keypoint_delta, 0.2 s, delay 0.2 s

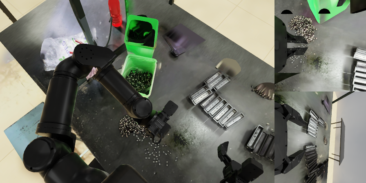R 439 840 60, 48 58 66, 82 -2 -57, 108. L 96 941 145, 0 100 0, 76 0 -65, 16. Camera 991, 0 93 36, 100 0 0

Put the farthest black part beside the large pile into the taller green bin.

L506530504496501503503501497
